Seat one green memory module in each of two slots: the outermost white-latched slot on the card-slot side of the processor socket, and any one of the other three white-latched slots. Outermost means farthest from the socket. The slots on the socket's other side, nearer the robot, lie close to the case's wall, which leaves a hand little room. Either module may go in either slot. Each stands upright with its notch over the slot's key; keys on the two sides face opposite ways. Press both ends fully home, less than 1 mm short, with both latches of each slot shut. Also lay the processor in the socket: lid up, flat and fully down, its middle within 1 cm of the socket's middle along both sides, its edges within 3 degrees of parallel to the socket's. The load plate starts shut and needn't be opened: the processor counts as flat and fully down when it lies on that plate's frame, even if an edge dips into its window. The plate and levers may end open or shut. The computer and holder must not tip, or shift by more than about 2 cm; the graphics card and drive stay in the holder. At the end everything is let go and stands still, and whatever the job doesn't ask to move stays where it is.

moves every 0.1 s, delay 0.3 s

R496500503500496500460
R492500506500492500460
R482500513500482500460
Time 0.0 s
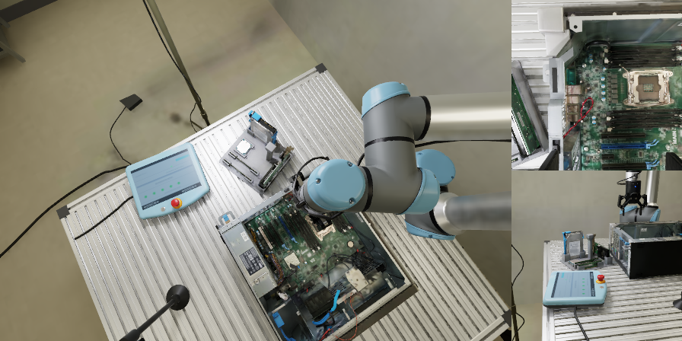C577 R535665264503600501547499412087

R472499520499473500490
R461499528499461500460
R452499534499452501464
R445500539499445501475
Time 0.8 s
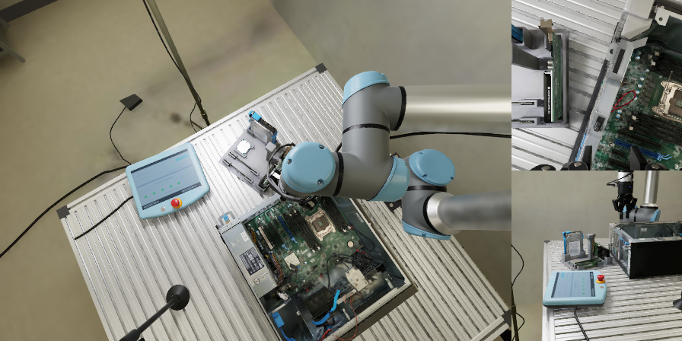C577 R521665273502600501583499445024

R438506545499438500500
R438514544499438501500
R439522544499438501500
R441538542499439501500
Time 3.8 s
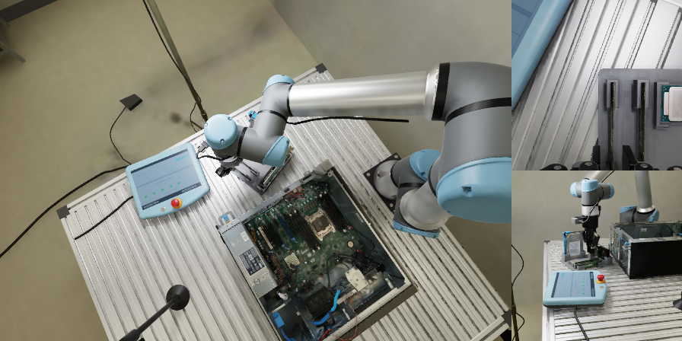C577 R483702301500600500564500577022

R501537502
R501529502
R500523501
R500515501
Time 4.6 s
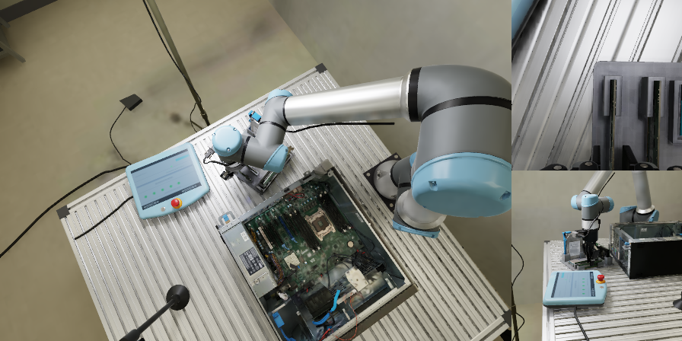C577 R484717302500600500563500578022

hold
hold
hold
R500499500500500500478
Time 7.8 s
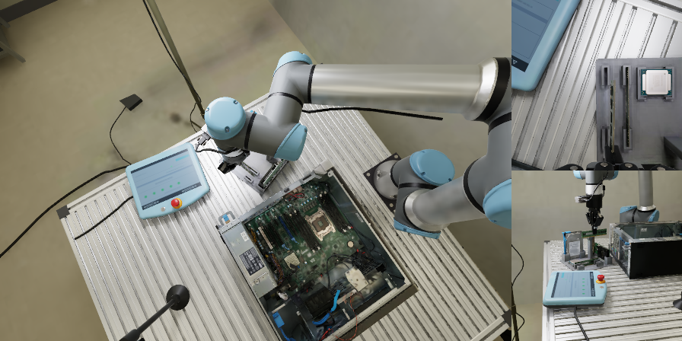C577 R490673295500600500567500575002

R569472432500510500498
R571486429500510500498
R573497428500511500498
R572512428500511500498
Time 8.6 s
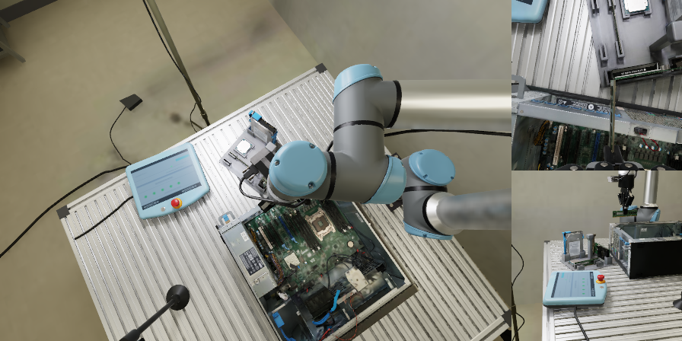C577 R521658264500600500578500562002

R545578456500507499498
R535583466500506499498
R527585475500505499498
R519581483500503499498
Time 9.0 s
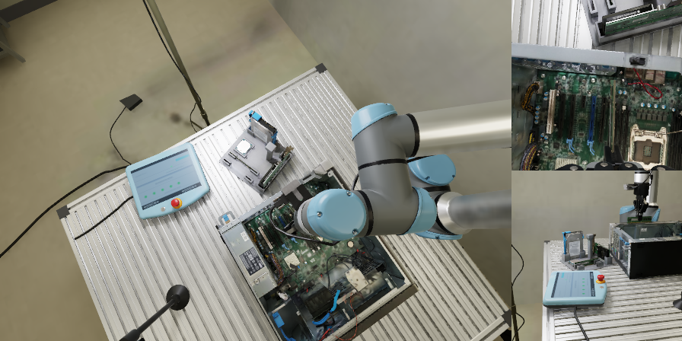C577 R535671250500600500583500556002

R513575489500503500498
R509564493
R506555496
R504543497
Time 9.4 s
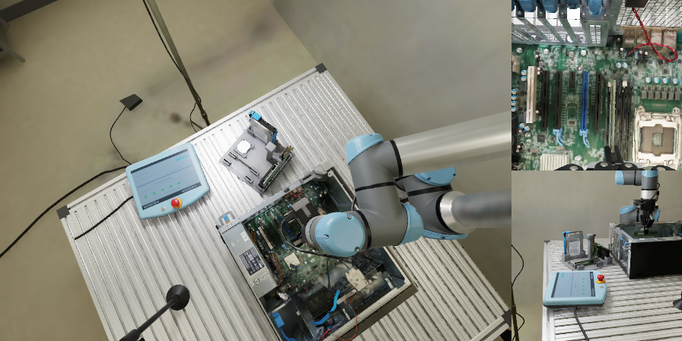C577 R540691244500600500585500553002

R503533498
R502522499
R502514499
R502509500
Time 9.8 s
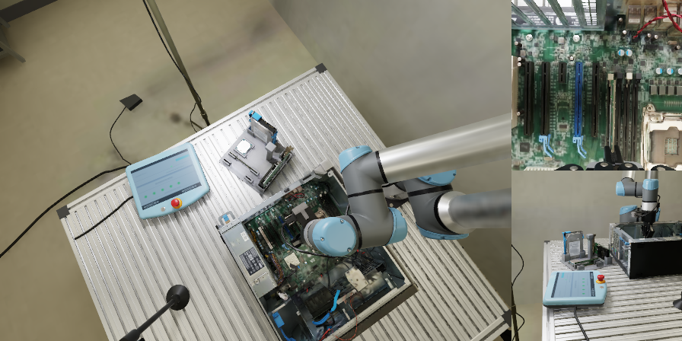C577 R541703243499600500586500552002

R501505500
R501504500
R501503500
R501502500
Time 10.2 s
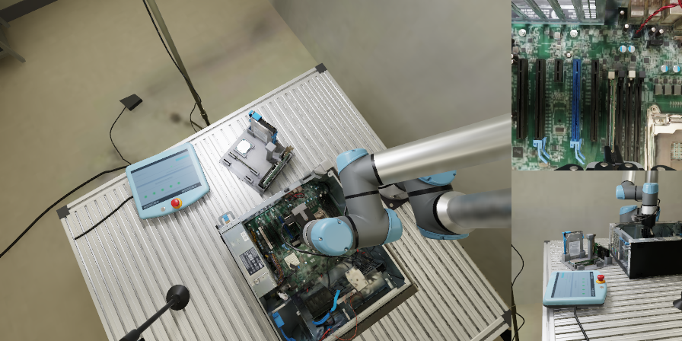C577 R542706243499600500586500552002

R501502500
R501502500
R502502500
R502502500
R501502500
R501502500
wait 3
R501502500
R500503500
R500503500
R499503500
R499503500
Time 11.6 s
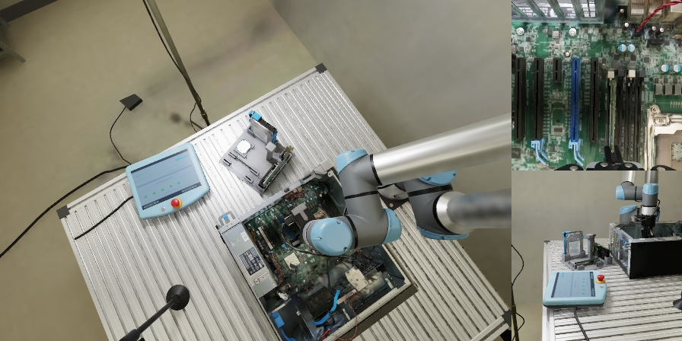C577 R542707243500600500586500552002

R499503500
R500503500
R500504500
R500504500
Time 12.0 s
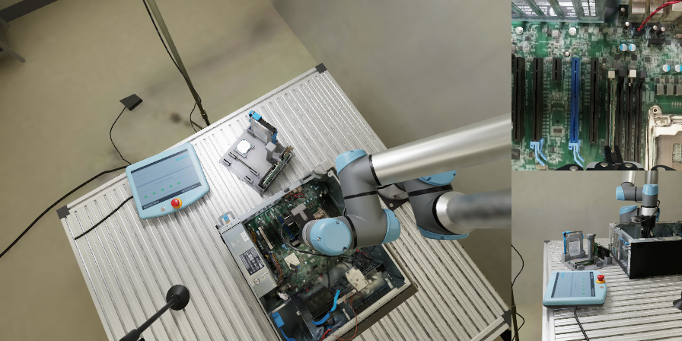C577 R542707243500600500586500552002

R500504500
R500503500
R500503500
R500504500
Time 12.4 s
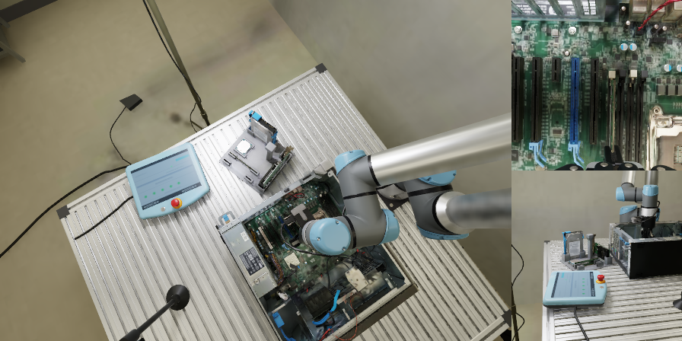C577 R542708243500600500586500552002

R500503500
R500503500
R500503500
R500503500
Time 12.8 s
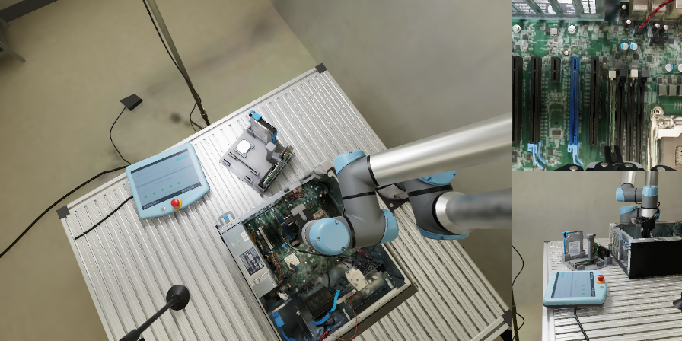C577 R542709243500600500586500552002

R500503500
R500504500
R500504500
R500504500
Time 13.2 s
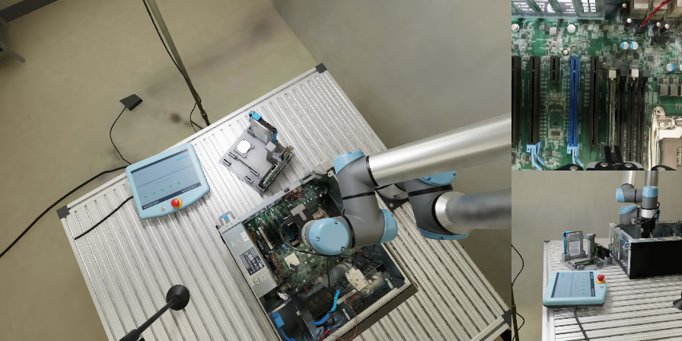C577 R542710243500600500586500552002

R500504500
R500503500
R500503500
R500503500
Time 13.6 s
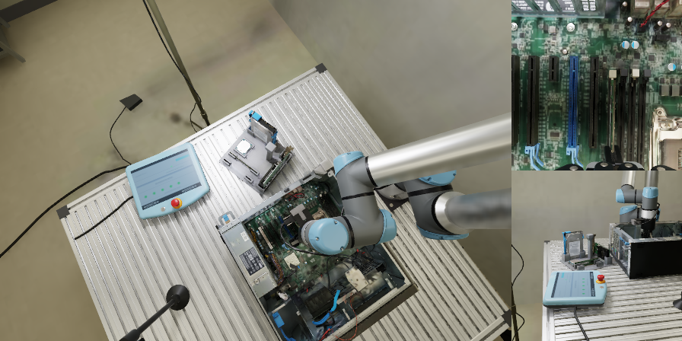C577 R542711243500600500586500552002

R500504500
R500504500
R500504500
R500503500
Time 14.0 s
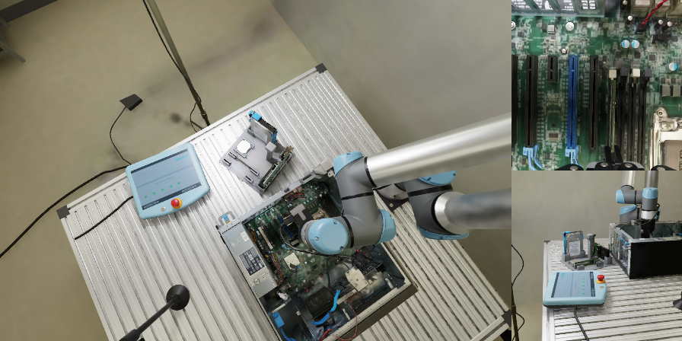C577 R542712243500600500586500552002

R500502500
R500502500
hold
R500502500
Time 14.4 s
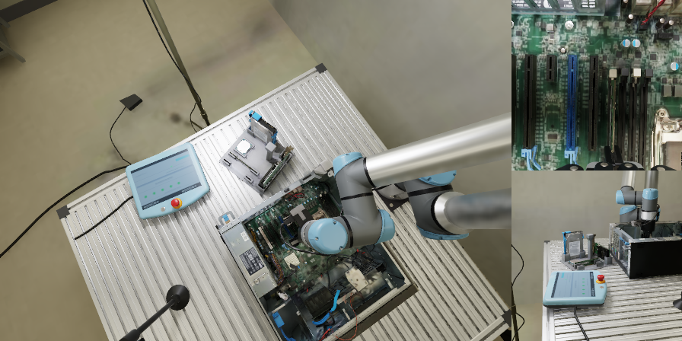C577 R542713243500600500586500552002

hold
hold
R500501500
R500501500
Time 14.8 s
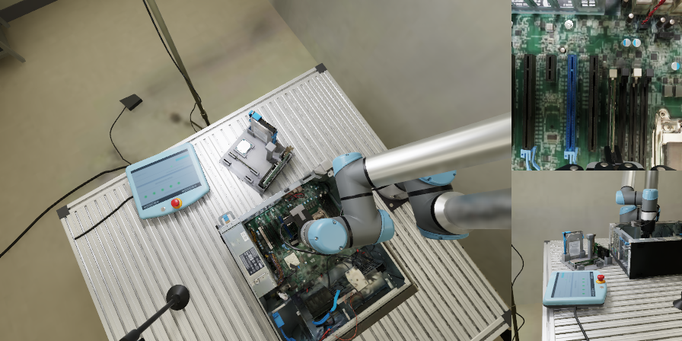C577 R542713243500600500586500552002

hold
R500501500
R500501500
R500501500
R500501500
R500502500
R500500500
hold
R501499500
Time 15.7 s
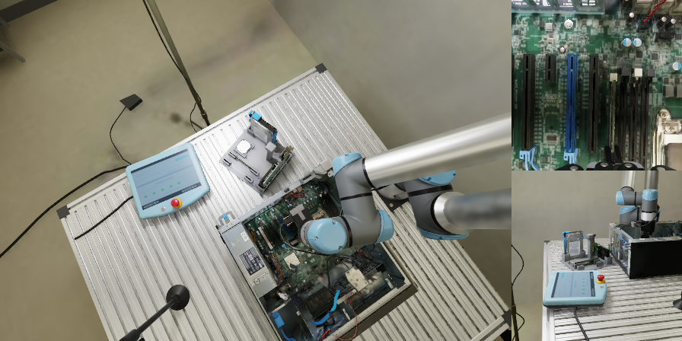C577 R542713243500600500586500552002

R501498500
R501497500
R501497501
R501498501
hold
R501500501
hold
hold
R501501500
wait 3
R501501500
hold
R501501500
R501501500
R501502500
hold
R501502500
R500500500
hold
R500499500
R501498500
R501498500
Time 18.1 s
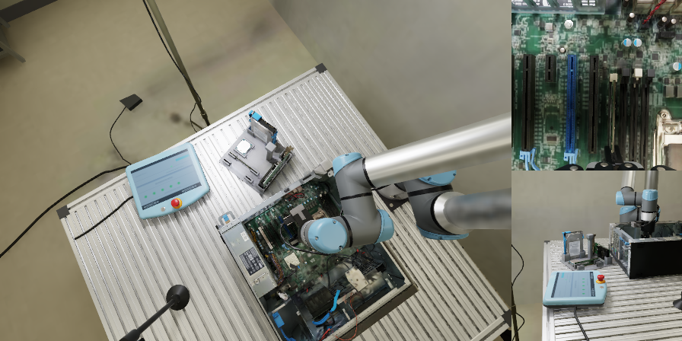C577 R542714243500600500586500552002

R500498500500500500520
R500498500500500500520
R500498500500500500520
R500498500500500500520
R499498500500500501507
hold
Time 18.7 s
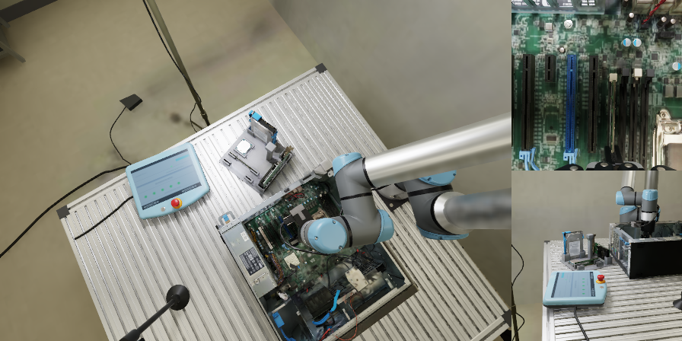C577 R542714243500600500586500552015

hold
hold
hold
hold
hold
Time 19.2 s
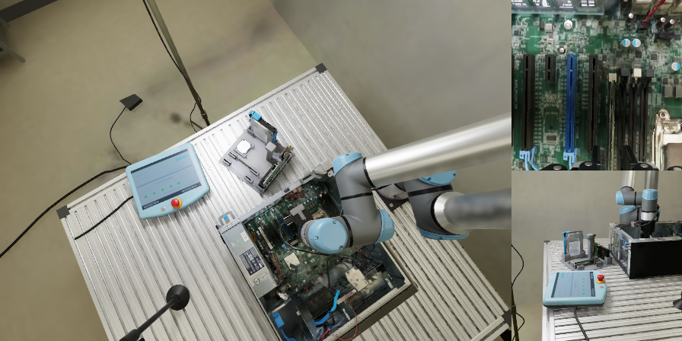C577 R542713243499600500586500552022

hold
R501495500
R501490500
R501477500
R499466500
R497449502
R496436504500499500500
R489423513500497500500
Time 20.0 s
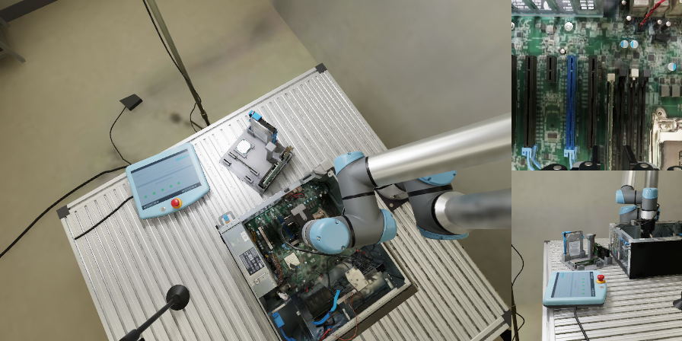C577 R542710244499600500586501552022

R484414521500496500500
R473414535500494499500
R465417546500492499500
R455430559500491499500
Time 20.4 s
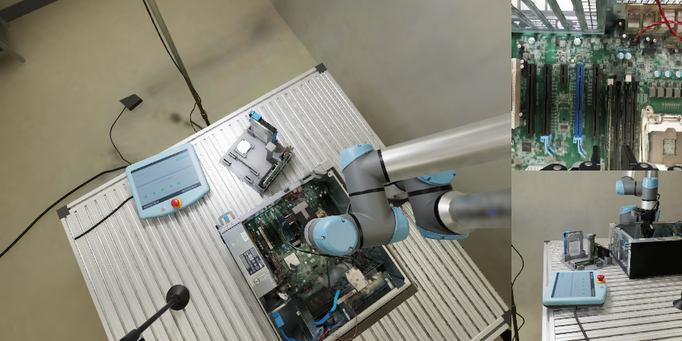C577 R540694245499600500585501553022

R447442568500490500500
R441458576500489500500
R437472581500488500500
R435485584500488500500
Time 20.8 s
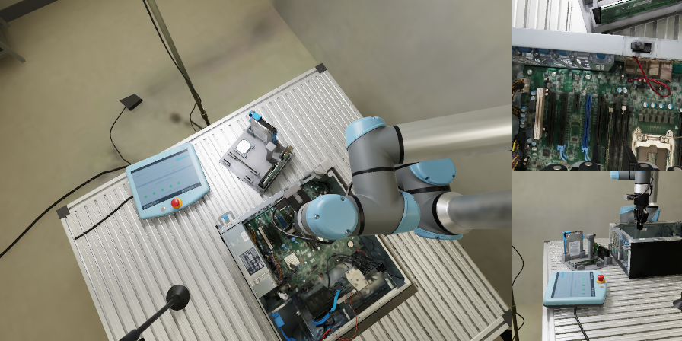C577 R531675256500600500581500558022

R434494585500488499500
R434506586500488499500
R434515585500488499500
R437530582500488500500
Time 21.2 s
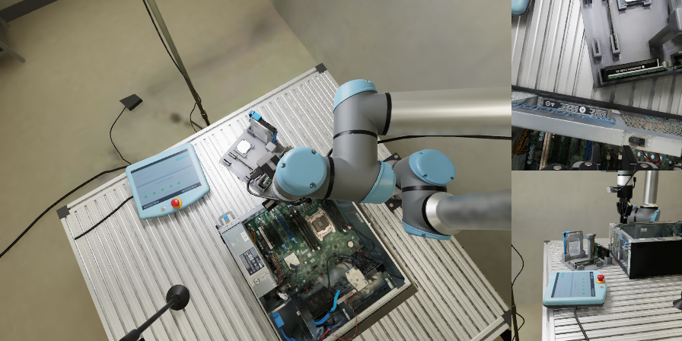C577 R516669275499600500575500566022

R440542578500489500500
R450556565500490500500
R459565552500492500500
R472565536499494500500
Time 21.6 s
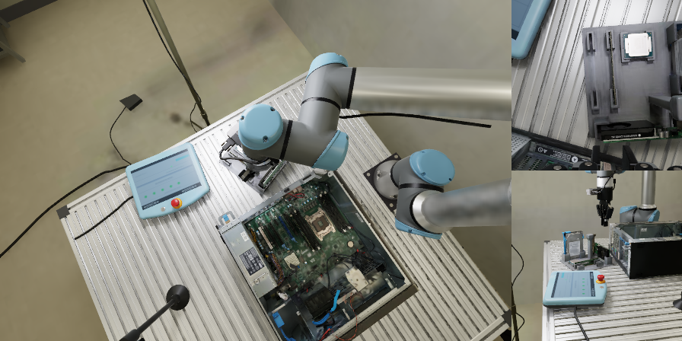C577 R500673295500600500568500573022

R482563524499496500500
R490552514
R495542508
R498528504
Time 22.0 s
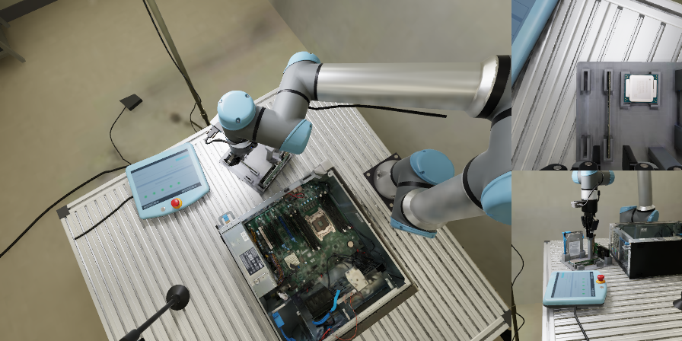C577 R491688307500600500563500578022

R499517502
R500510501
R500505501
R500503500
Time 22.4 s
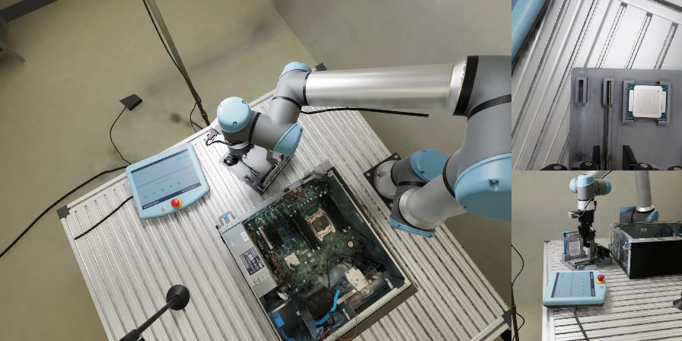C577 R490697309500600500562500578022

R500503500
R500502500
R501502500
R501502500
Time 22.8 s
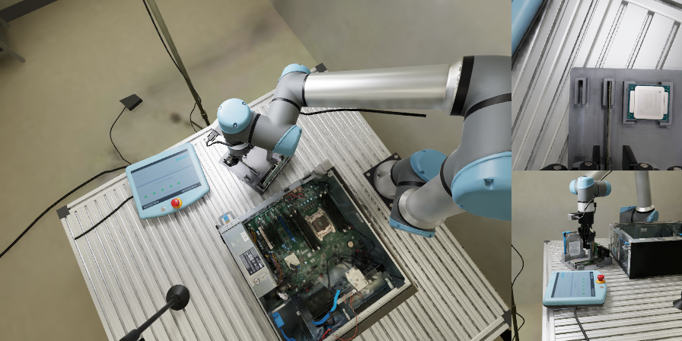C577 R490698309500600500562500578022

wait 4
R500506501
R500511501
R500522502
R500532502
R500539501
R500543501
R500541500
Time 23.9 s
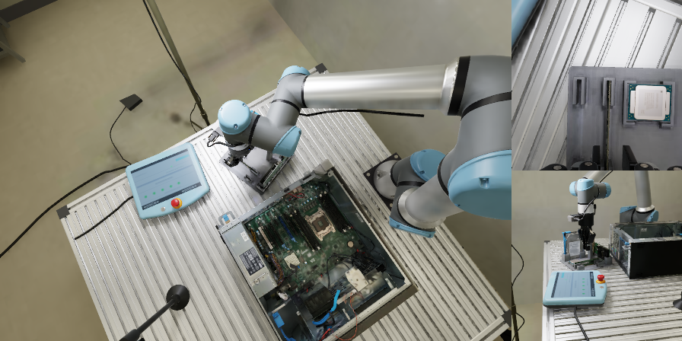C577 R490701309500600500562501578022

R500537500
R500530500
R500523500
R500515500
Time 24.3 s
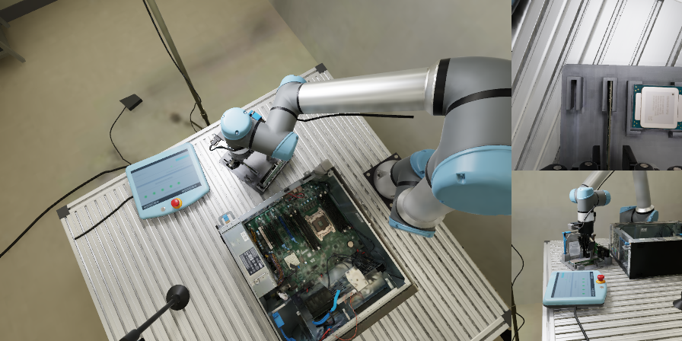C577 R490711309500600500562501578022

R500509500
R500505500
R500503500
hold
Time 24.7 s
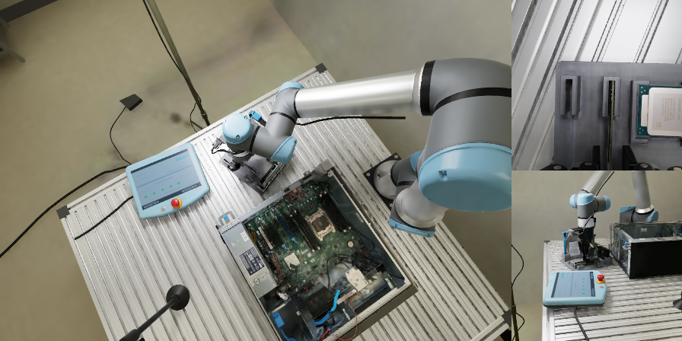C577 R490716309500600500562501578022

hold
hold
hold
hold
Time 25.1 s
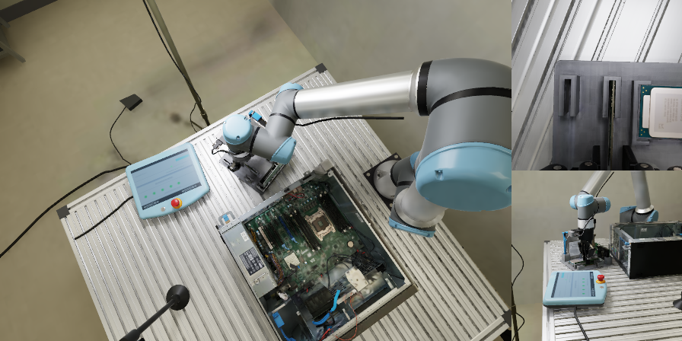C577 R490717309500600500562501578022

R500499500501500499478
R500499500501500499478
R499499500501500499478
hold
R499499500500500500492
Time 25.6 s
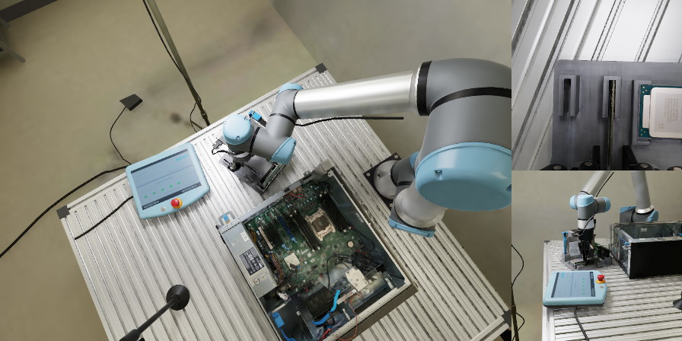C577 R490717309500600500562500578022

hold
hold
hold
hold
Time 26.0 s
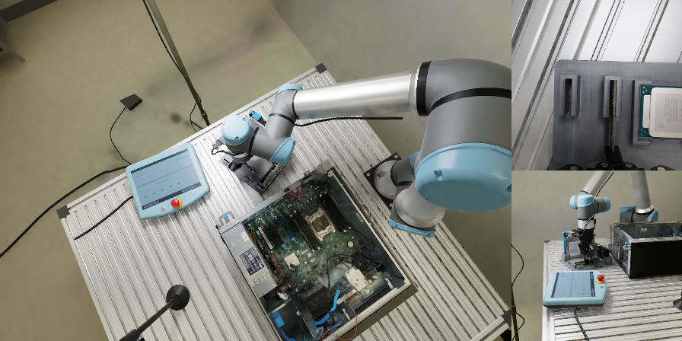C577 R490717309501600500562500578002

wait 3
R500495500
R500492500
R500483500
R500476500
R500465500
R500456500
R501444498
R503435497
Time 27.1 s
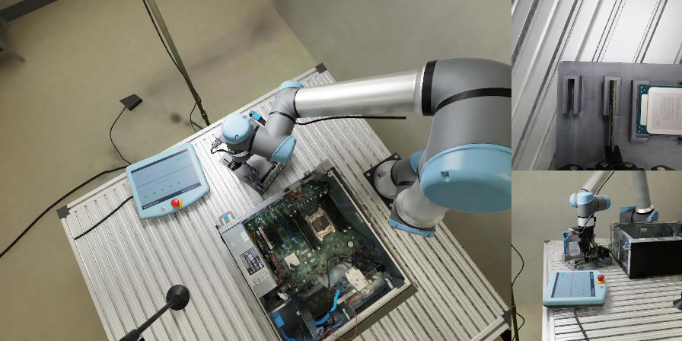C577 R490713309500600500562500578002

R507424492500502500498
R510416488500503500498
R518412479500504500498
R524410472500505500498
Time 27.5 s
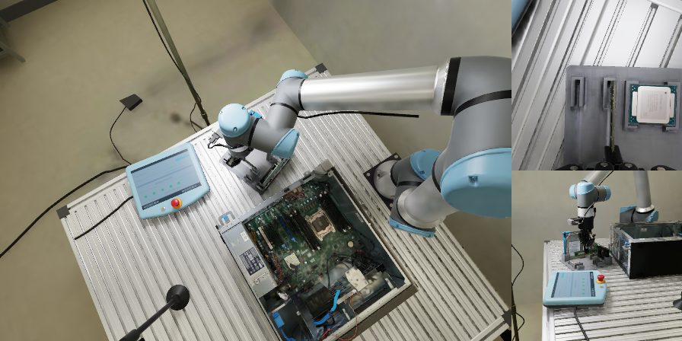C577 R490699309500600500562500578002

R535417461500507500498
R543423452500508500498
R552437443500509500498
R558449436500509500498
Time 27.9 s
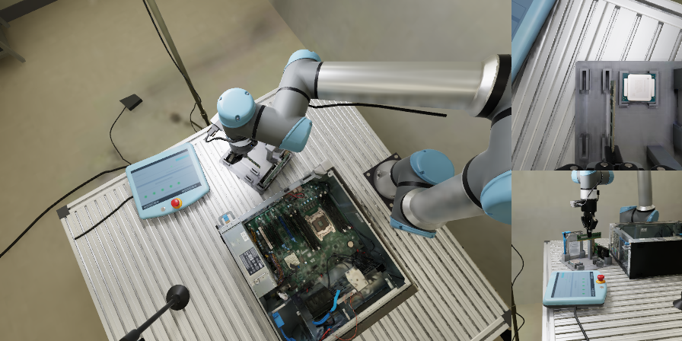C577 R494678304500600500565500576002

R563465430500510500498
R566478426500510499498
R568488424500511499498
R570494423500511499498
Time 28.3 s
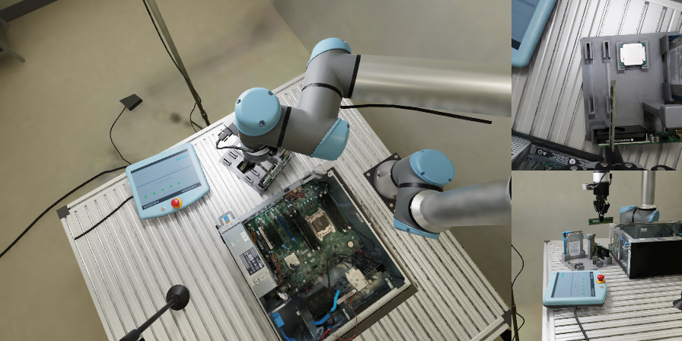C577 R508662288500600500572500570002

R570504424500511499498
R569513425500511500498
R565530430500510500498
R560545435500509500498
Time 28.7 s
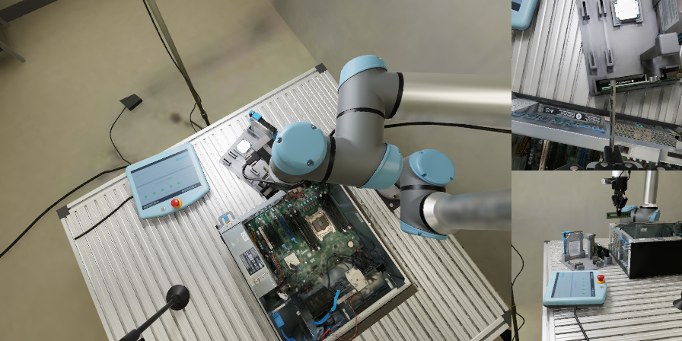C577 R522660272500600500577500564002

R550563446500508500498
R542576455500507500498
R531583467500506499498
R524585475500505499498
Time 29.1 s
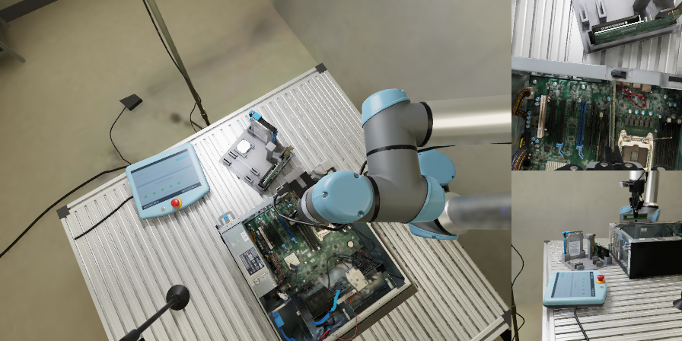C577 R537667255500600500582500557002

R517580484500504499498
R512574489
R508564494
R505555496
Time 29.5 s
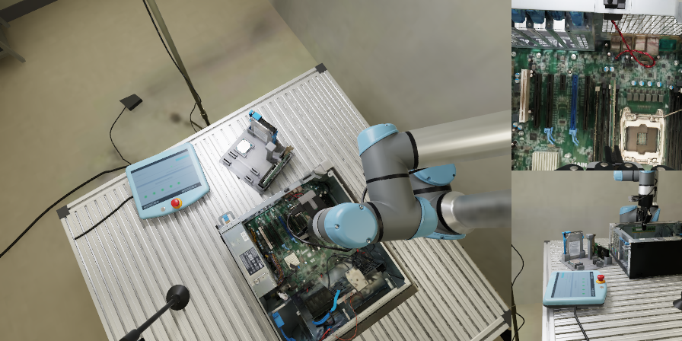C577 R544686247500600500585500553002

R504543498
R503533499
R502522499
R502513499
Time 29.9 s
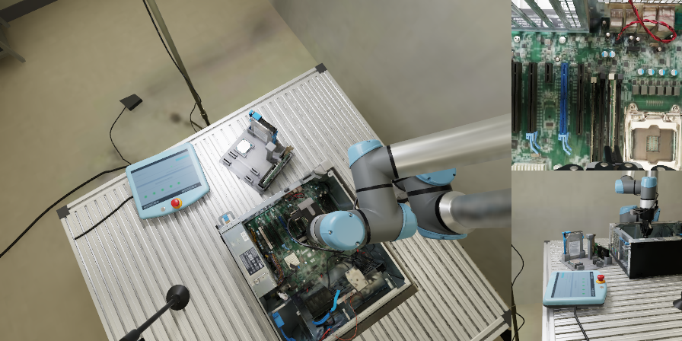C577 R545701246500600500585500552002

R501508499
R501504500
R501503500
R502502500
